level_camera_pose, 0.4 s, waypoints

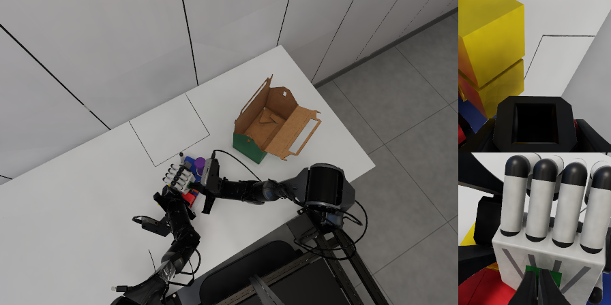R -121 919 185, -88 44 17, 19 0 98, 0. L -193 927 164, -34 59 73, -61 -73 30, 44. Camera 1038, 0 95 31, 100 0 0
R470730296412544517519500598000 L452732291466559573439427530044

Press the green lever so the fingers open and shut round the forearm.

R470730296412545517520500598000 L453732289466560572439427531000
